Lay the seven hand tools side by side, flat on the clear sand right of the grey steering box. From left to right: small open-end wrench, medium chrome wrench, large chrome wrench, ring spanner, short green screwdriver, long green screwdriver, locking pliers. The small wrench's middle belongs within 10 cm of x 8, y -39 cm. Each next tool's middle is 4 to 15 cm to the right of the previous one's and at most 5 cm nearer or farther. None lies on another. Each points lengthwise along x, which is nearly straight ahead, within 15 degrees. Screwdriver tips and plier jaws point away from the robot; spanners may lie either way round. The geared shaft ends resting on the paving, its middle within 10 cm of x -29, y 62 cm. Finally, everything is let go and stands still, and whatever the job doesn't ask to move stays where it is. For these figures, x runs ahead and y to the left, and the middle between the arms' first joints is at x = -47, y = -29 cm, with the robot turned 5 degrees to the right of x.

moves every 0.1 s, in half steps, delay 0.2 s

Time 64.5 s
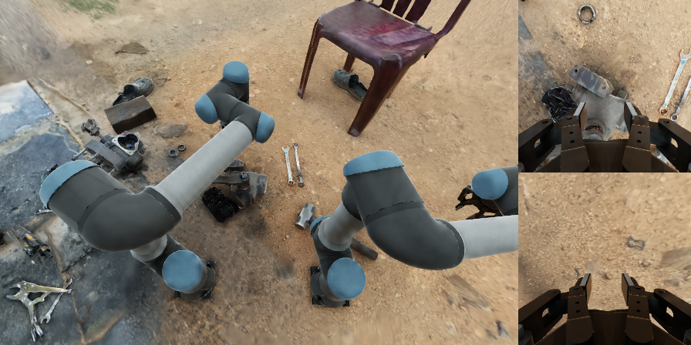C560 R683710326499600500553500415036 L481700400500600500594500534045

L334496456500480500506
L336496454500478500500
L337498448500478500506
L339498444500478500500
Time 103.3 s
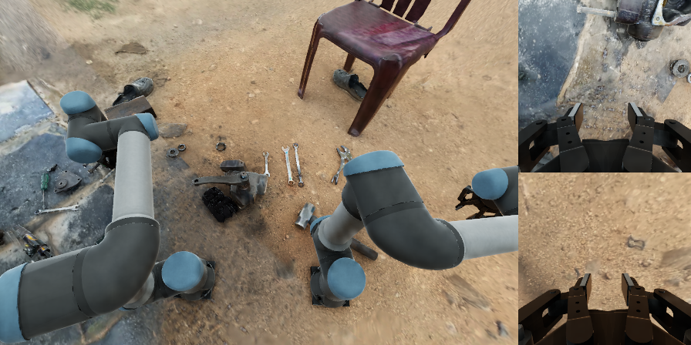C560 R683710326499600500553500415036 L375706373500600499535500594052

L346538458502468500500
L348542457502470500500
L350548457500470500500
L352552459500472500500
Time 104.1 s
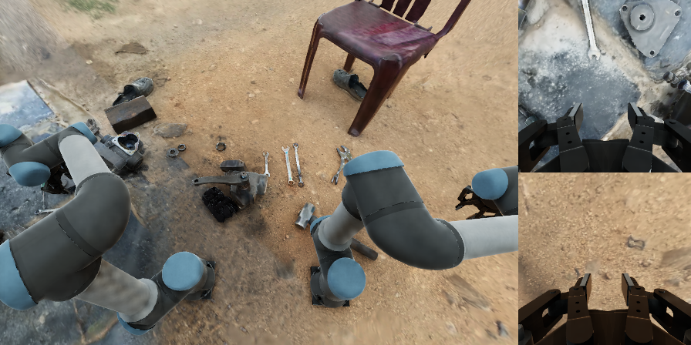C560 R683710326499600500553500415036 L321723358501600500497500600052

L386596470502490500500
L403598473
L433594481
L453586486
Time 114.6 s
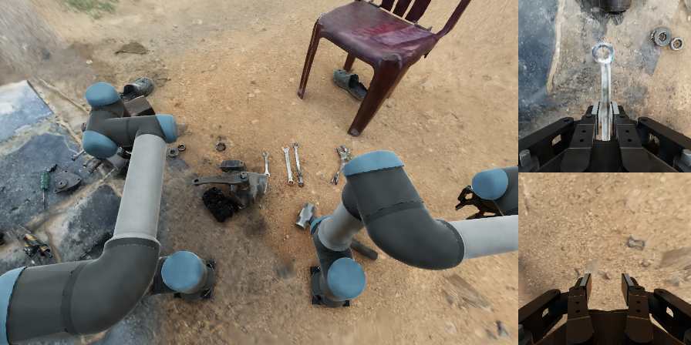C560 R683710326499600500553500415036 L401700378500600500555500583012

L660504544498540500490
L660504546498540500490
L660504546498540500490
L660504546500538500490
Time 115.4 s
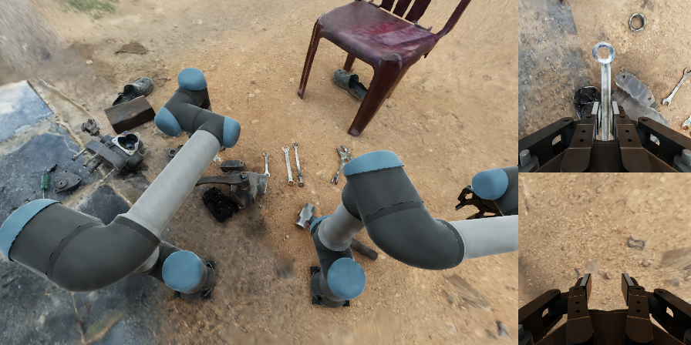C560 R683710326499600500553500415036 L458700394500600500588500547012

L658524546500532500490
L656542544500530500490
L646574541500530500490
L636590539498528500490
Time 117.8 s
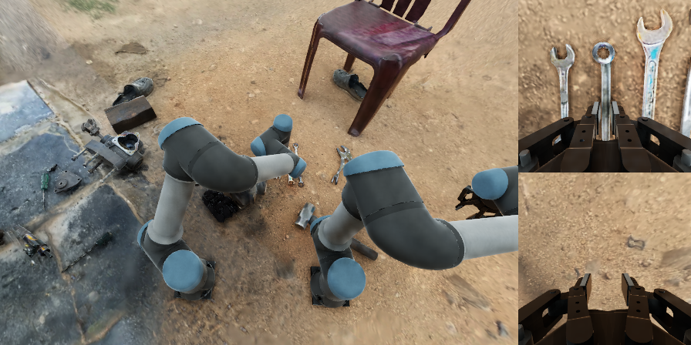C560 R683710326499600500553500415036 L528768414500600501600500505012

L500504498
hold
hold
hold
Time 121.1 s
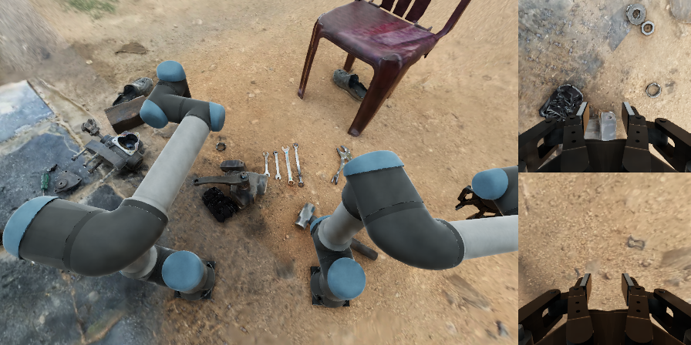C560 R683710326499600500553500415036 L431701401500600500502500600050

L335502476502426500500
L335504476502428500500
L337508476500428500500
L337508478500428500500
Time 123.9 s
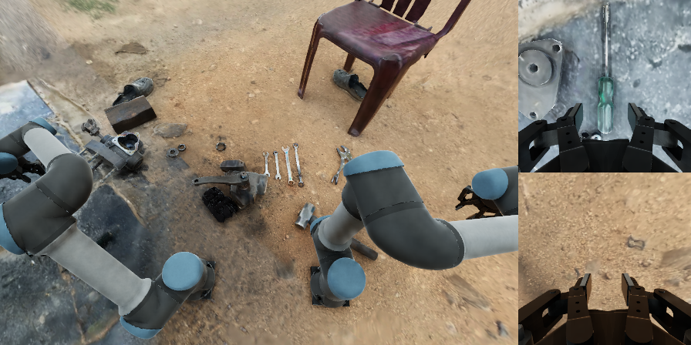C560 R683710326499600500553500415036 L268747379500600500406500465052

L496496496
L496498496
L498498496
hold
hold
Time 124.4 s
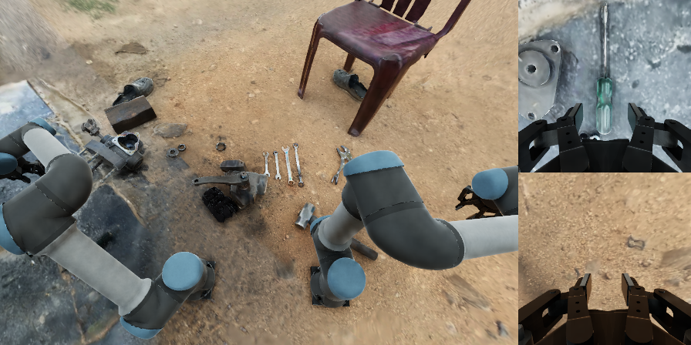C560 R683710326499600500553500415036 L267747379500600500406500465052

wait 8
L500512506502502500500
L500528510502504500500
L500544508
L502554502
L504550502
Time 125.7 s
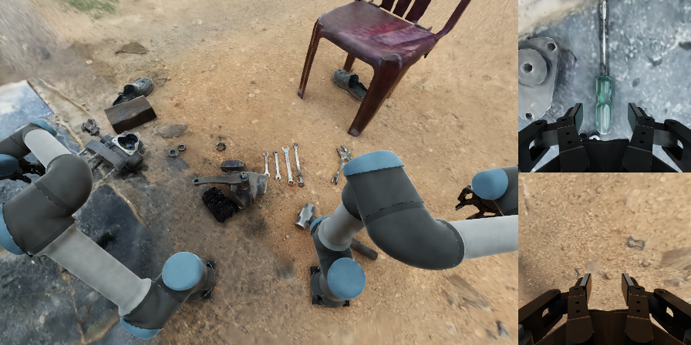C560 R683710326499600500553500415036 L267749380499600501406500466052

L504544502
L502530502
L504524500
L504518500
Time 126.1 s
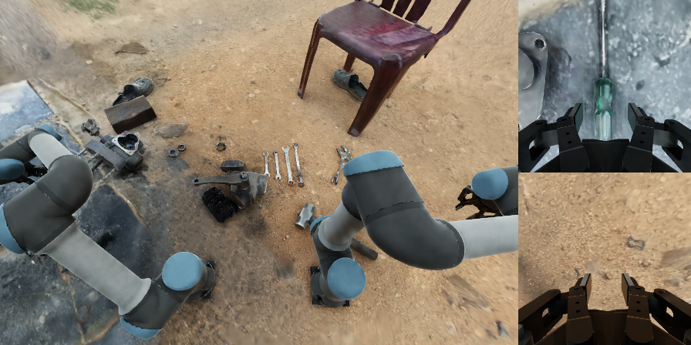C560 R683710326499600500553500415036 L267755380499600501406499466052

L504516500
L502512502
L502512502
L504512502
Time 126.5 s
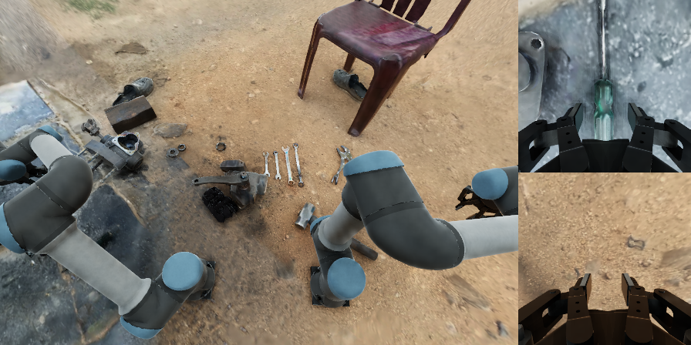C560 R683710326499600500553500415036 L267756380499600501406500466052

L502508500
L502504500
hold
hold
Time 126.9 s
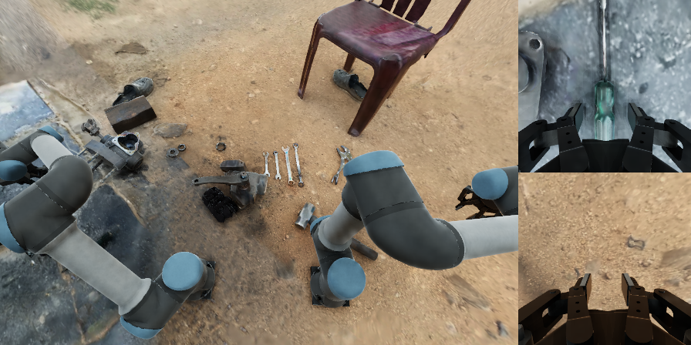C560 R683710326499600500553500415036 L267757380500600501406500466052

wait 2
L500502502
L500504502
L500506500
L500506500
L500506500
L500506500
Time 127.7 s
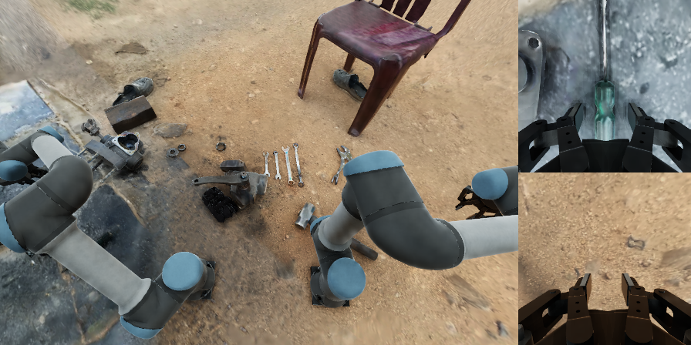C560 R683710326499600500553500415036 L267758380500600501406500466052

L500506500
L500508500
L500508500
L500508500
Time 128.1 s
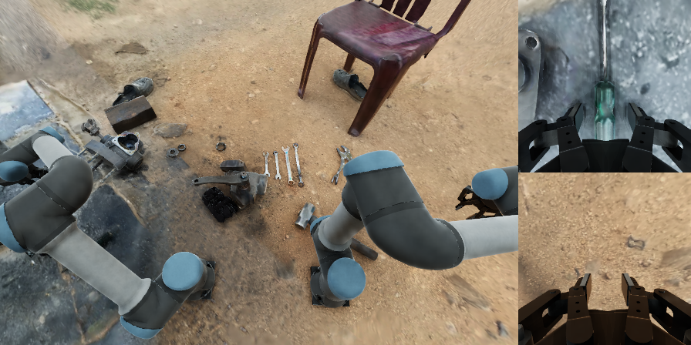C560 R683710326499600500553500415036 L267759380500600501406500466052

L502508500
L500500500
hold
hold
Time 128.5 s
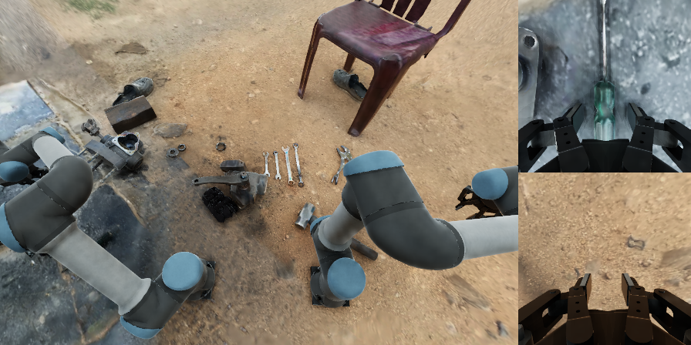C560 R683710326499600500553500415036 L267759380499600501406500466052

hold
L500494500
L500486500
L500486500
L500488500
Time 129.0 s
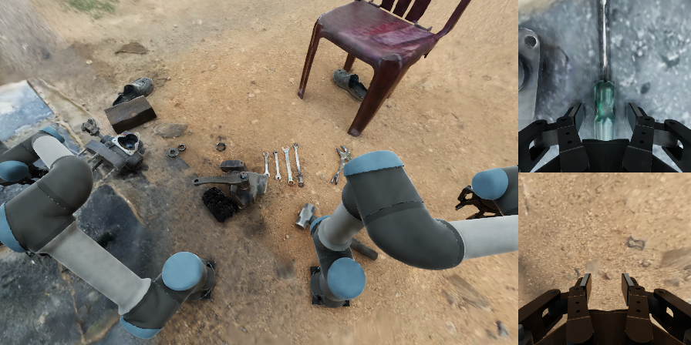C560 R683710326499600500553500415036 L267759380500600501406500466052

L498490500502500502484
L498490500502500502484
L498490500502500502472
L500484498500500500486
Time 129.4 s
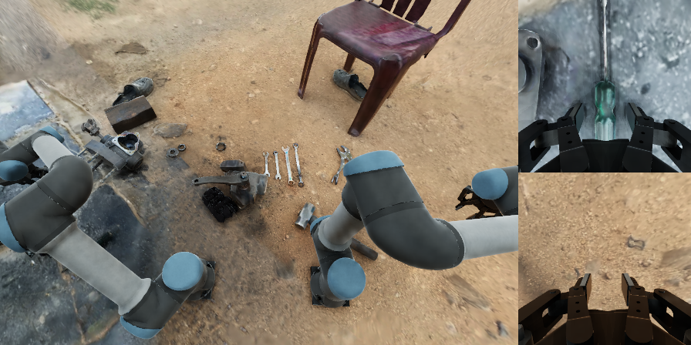C560 R683710326499600500553500415036 L267758380500600500406500466044

L500484498500500500465
L502486498500500500477
L500488500502500502478
L500488500502500502478
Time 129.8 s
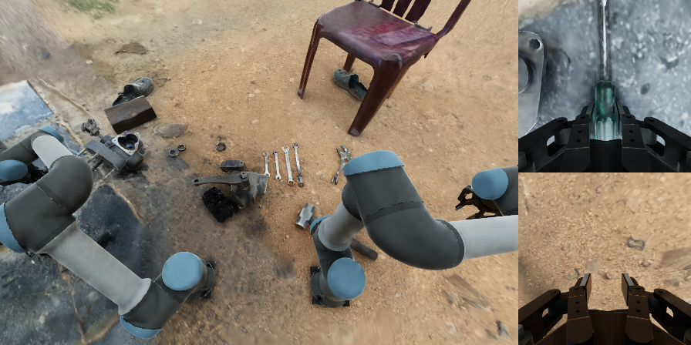C560 R683710326499600500553500415036 L268758380500600500406500466022

L498482500
L498474500
L498460500
L498448500
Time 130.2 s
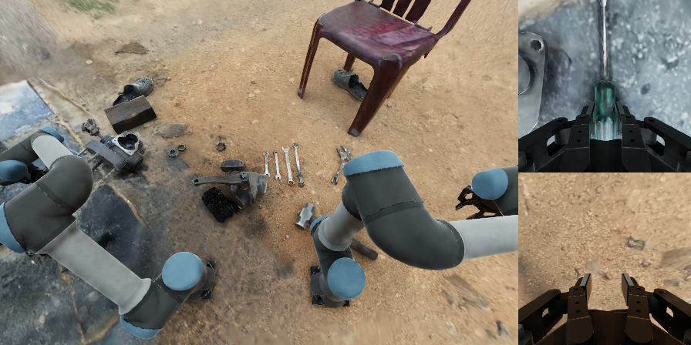C560 R683710326499600500553500415036 L268757380500600501406500466022

L498432500
L498426500
L498434500
L498448500
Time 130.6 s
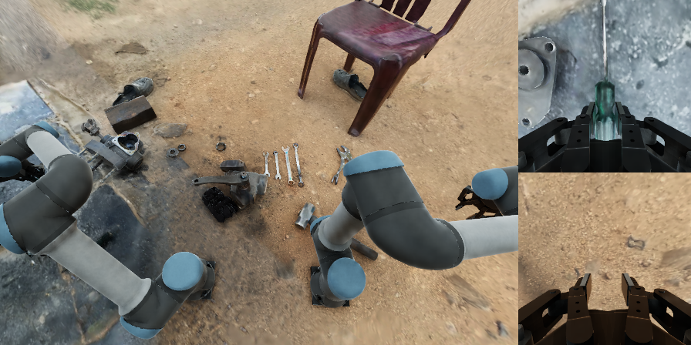C560 R683710326499600500553500415036 L268750380500600500406500467022

L498470500
L498480500
L496488500
L498488500
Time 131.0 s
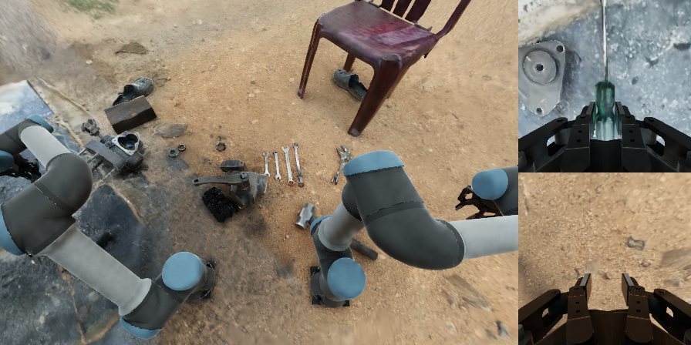C560 R683710326499600500553500415036 L268743380500600501406500467022

L498492500
hold
hold
hold
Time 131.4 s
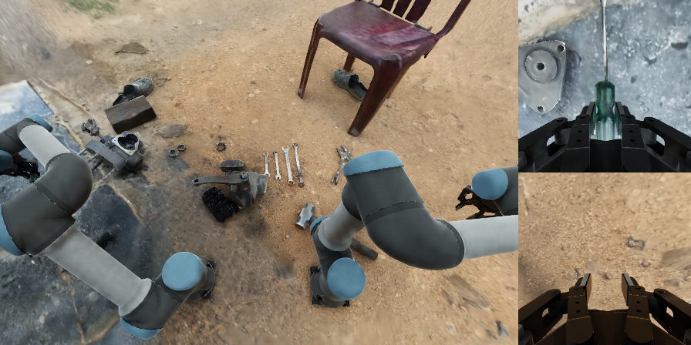C560 R683710326499600500553500415036 L268741380500600501406500467022

L512484501
L524466503
L552438503
L570422507500504500490
L597406509500514500490
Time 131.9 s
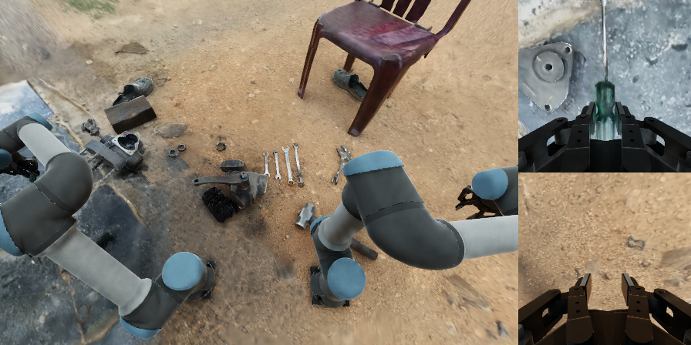C560 R683710326499600500553500415036 L270738380499600501406500466022

L611398513500526500490
L627402512498534500490
L635408513498538500490
L643424513498540500490
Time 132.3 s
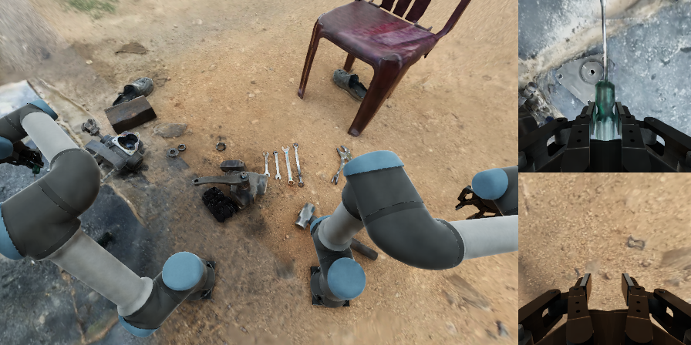C560 R683710326499600500553500415036 L287721381499600501403500476022

L647434513500544500490
L653450512500548500490
L657458514500550498490
L661470514498552498490
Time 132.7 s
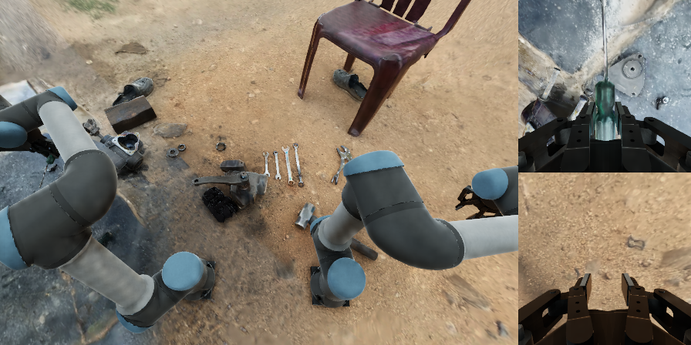C560 R683710326499600500553500415036 L312706383499600501400499501022

L661478514498554500490
L661490514498556500490
L663494514500558500490
L663500514500560500490
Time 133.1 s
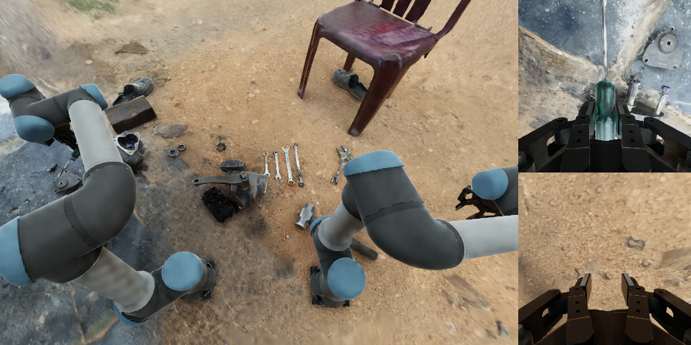C560 R683710326499600500553500415036 L344700386500600501407499538022

L663500514500562500490
L661502514498564500490
L661504514498564500490
L663504512498566500490
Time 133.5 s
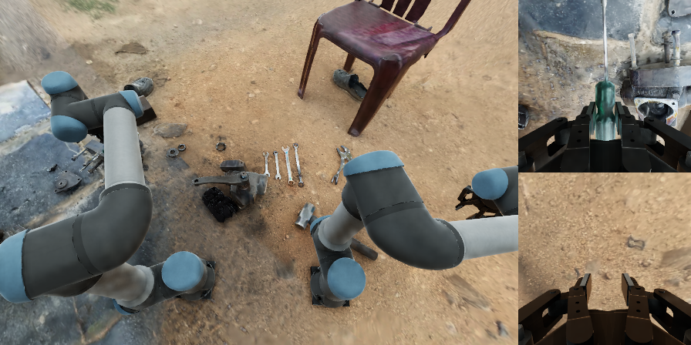C560 R683710326499600500553500415036 L369700388500600501425499566022

L663504512500566500490
L661504512500568500490
L661504512500566500490
L661504514498566502490
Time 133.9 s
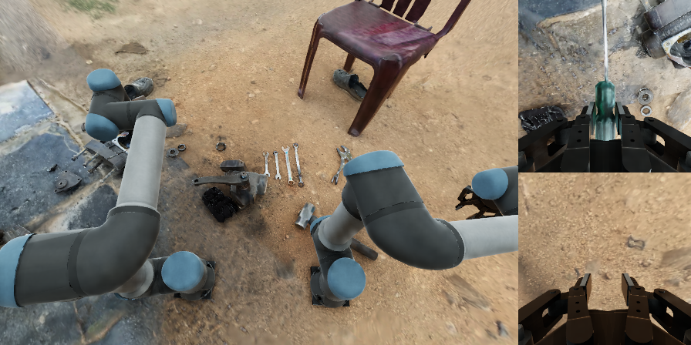C560 R683710326499600500553500415036 L398699390501600501457499590022

L663504512498566502490
L663506512498568502490
L661506512498568500490
L661506512498566500490
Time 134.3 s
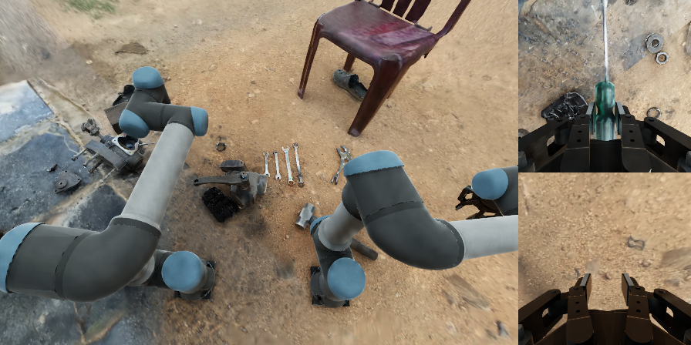C560 R683710326499600500553500415036 L431699393500600501503499600022

L661504512498564500490
L663504512500564500490
L663504514500564500490
L663508514500562502490
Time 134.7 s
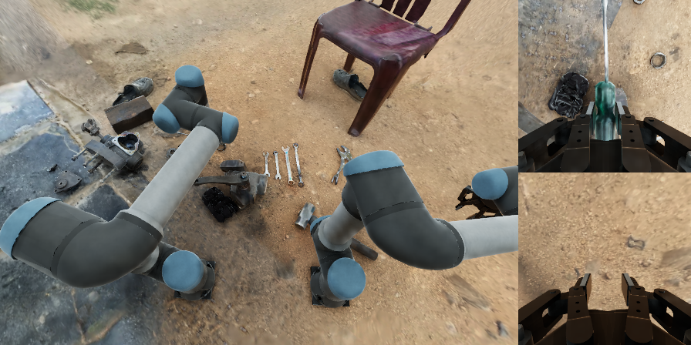C560 R683710326499600500553500415036 L460699395501600500542499591022

L663508514498560502490
L663516514498558502490
L661524514498556500490
L659538514500554500490
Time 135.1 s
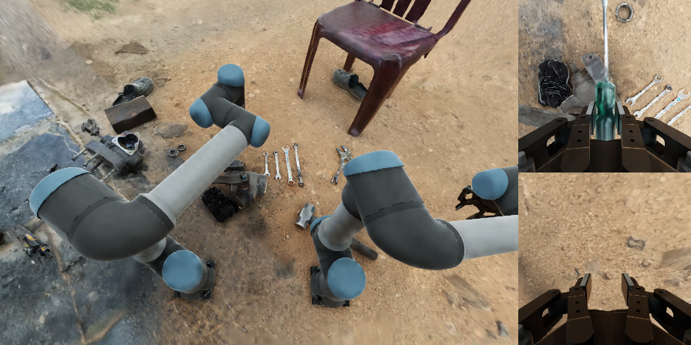C560 R683710326499600500553500415036 L485700398500600500570500571022

L657544512500552500490
L655556512500550502490
L653564512500548502490
L647578513500544502490
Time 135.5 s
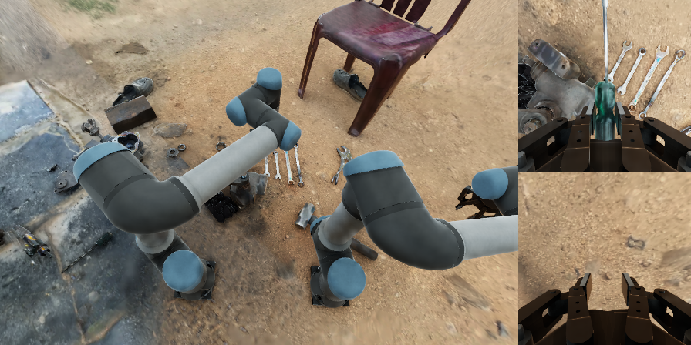C560 R683710326499600500553500415036 L513705400501600500590499544022

L643584511500542502490
L635596511498536502490
L631604510498534502490
L617620508498524500490
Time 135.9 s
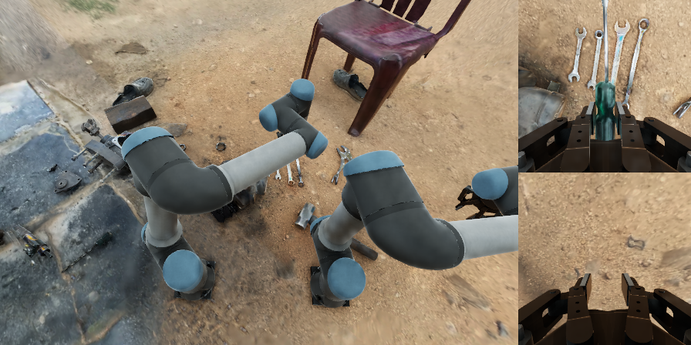C560 R683710326499600500553500415036 L539718402500600500598500519022

L608628507500514500490
L586636506
L574636504
L546626502
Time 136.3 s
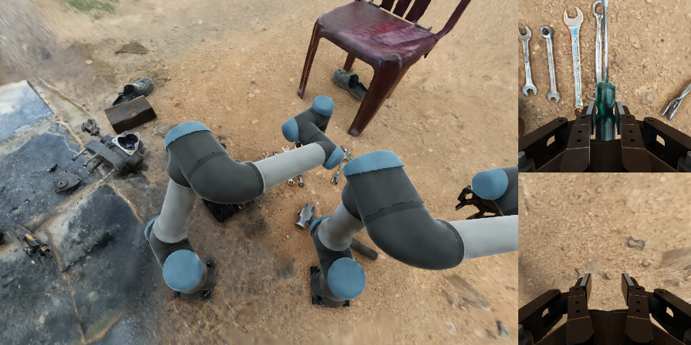C560 R683710326499600500553500415036 L560738404501600500600499505022

L532614500
L514588497
L508572496
L502550496
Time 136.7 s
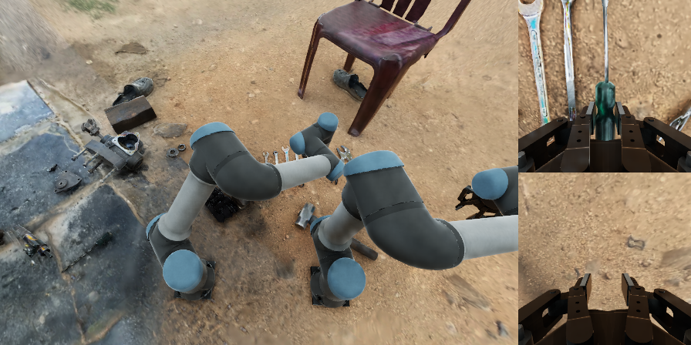C560 R683710326499600500553500415036 L568758405501600500600499505022

L502542496
L500532494
L500528494
L498520494
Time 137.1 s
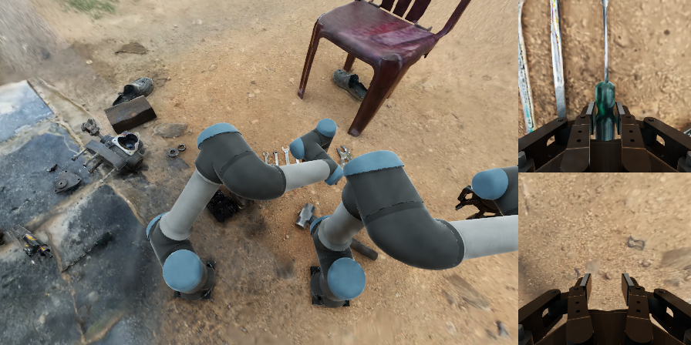C560 R683710326499600500553500415036 L569765405501600500600499505022

L500516496
L500512496
L500512496
L500510496
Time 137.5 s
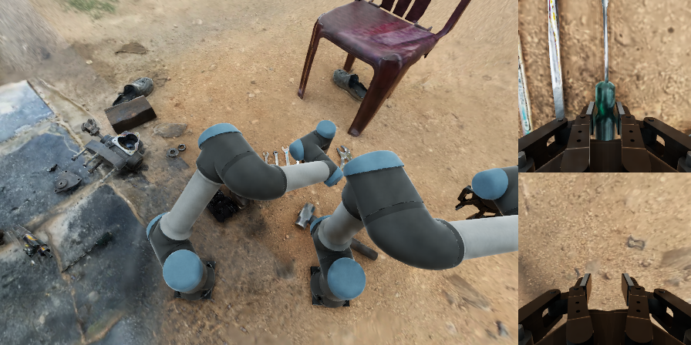C560 R683710326499600500553500415036 L569767405501600500600499505022

L500510496
L500508496
L500506498
hold
hold
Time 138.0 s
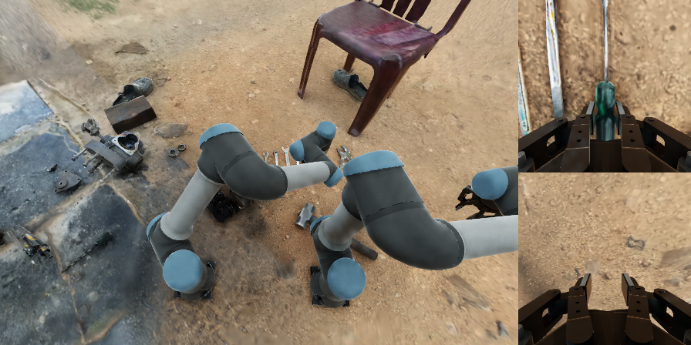C560 R683710326499600500553500415036 L569768405500600500600500505022

hold
hold
L500498500500500500520
L500498500500500500520
L500496500500500500520
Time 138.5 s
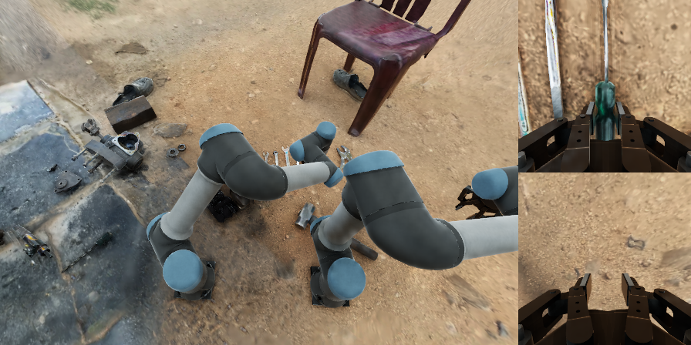C560 R683710326499600500553500415036 L569769405500600500600500505022

L500494500500500500513
L498472500
L498452502
L492412504
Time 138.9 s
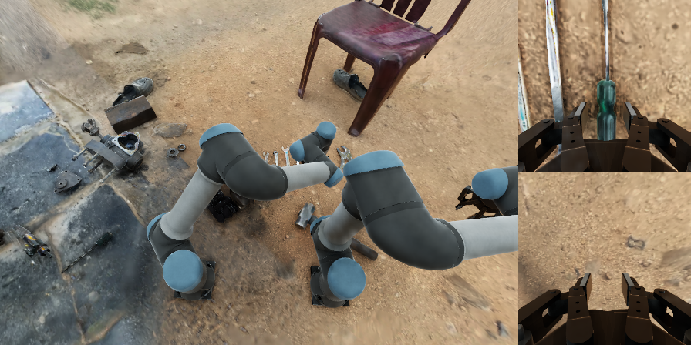C560 R683710326499600500553500415036 L569768405500600500600500505042

L484390509
L463362518502496498510
L445352525502490498510
L423352530502480498509
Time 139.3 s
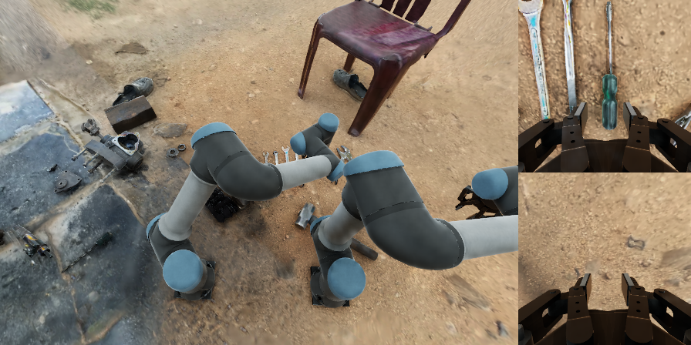C560 R683710326499600500553500415036 L567755405499600499600501505042

L411358532500476500500
L396372535500470500500
L386378538502470500500
L374392536502466498500
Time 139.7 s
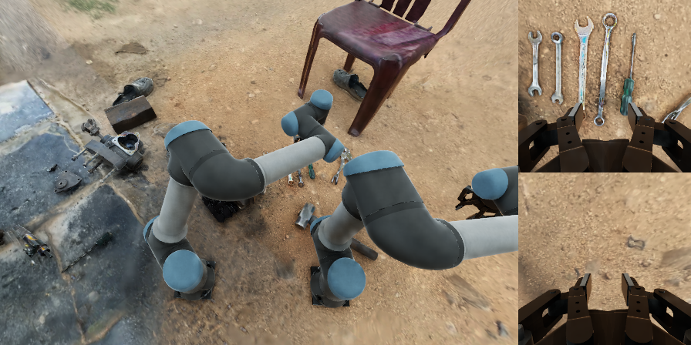C560 R683710326499600500553500415036 L554730410499600499599501516052

L368402537502466498500
L357416533500462498500
L353426529500460498500
L345440522500458500500
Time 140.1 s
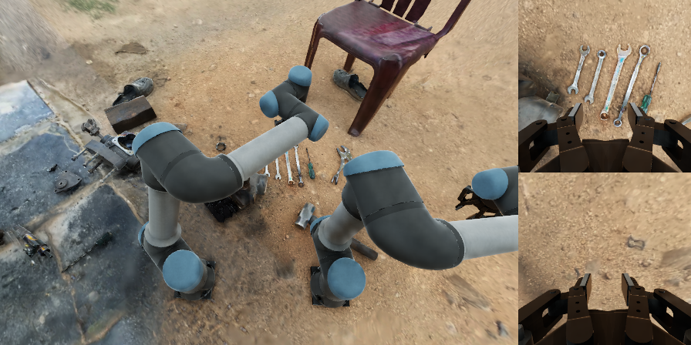C560 R683710326499600500553500415036 L528711417499600500592501539052

L343448518502458500500
L338462512502456500500
L336474508502454498500
L336486498500454498500
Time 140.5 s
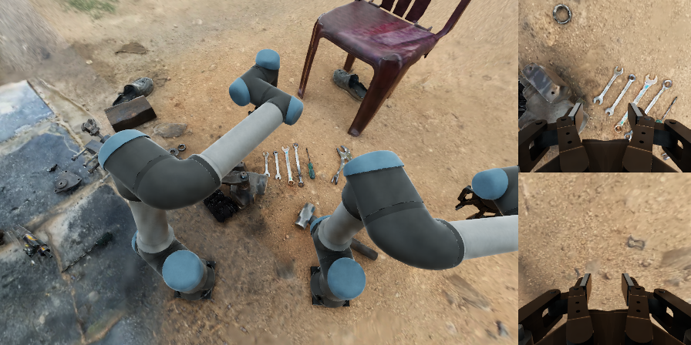C560 R683710326499600500553500415036 L505703420499600500581501559052

L335492490500454500500
L337494480500452500500
L337494476500452500500
L338494466502452498500
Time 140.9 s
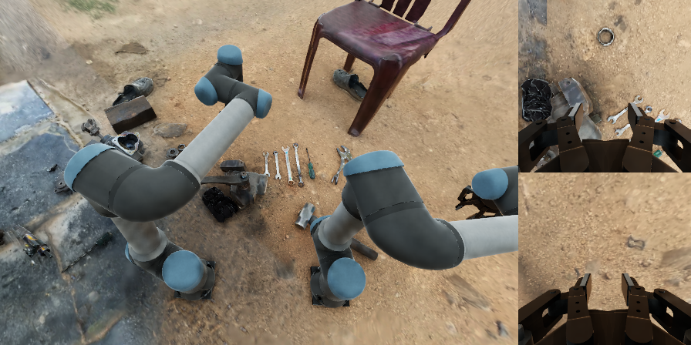C560 R683710326499600500553500415036 L472701420499600499558501581052

L340494460502452500500
L343494446502450500500
L347496442500452500500
L352498429500452498500
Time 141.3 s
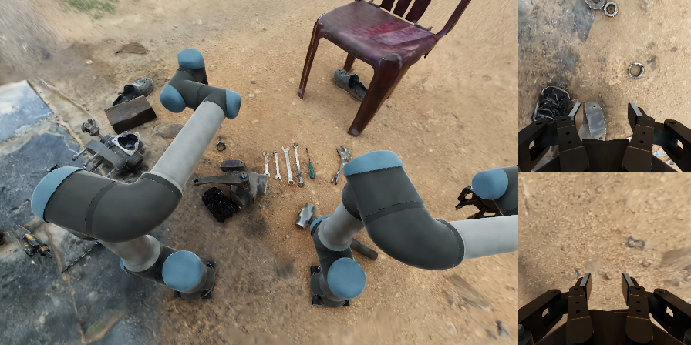C560 R683710326499600500553500415036 L447701414500600500535500594052

L356500425500452498500
L362502413502452500500
L363506409502454500500
L371512400502456500500
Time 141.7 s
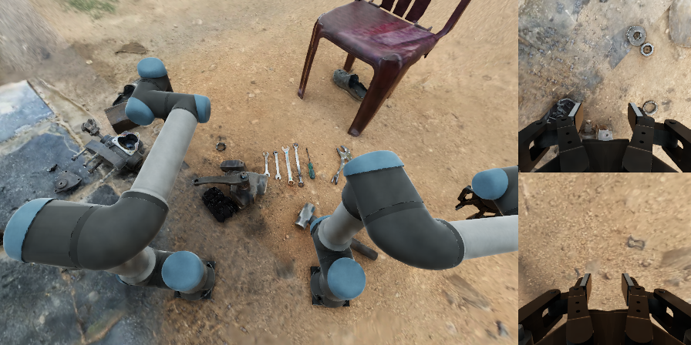C560 R683710326499600500553500415036 L418701400500600499502501600052

L375514396500456500500
L382520388500458500500
L386522385502458500500
L392528379502460500500
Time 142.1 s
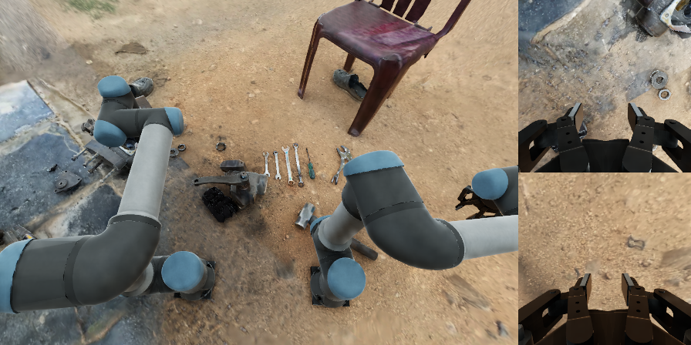C560 R683710326499600500553500415036 L395704382500600499475501597052

L396530377502462500500
L404536373500464500500
L408540372500466500500
L416546372500470500500
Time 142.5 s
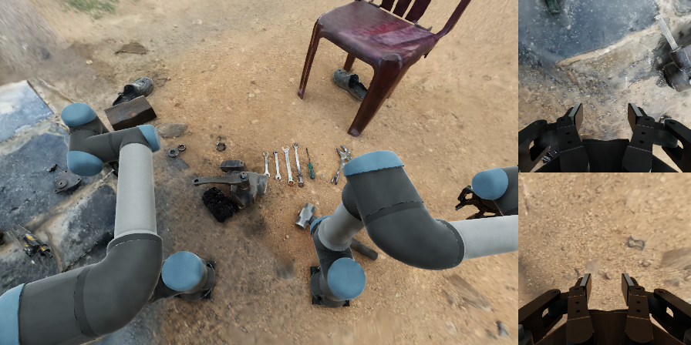C560 R683710326499600500553500415036 L378709363500600500455500589052

L417552370502472500500
L426562372502476500500
L430570371502478500500
L442578387500486500500
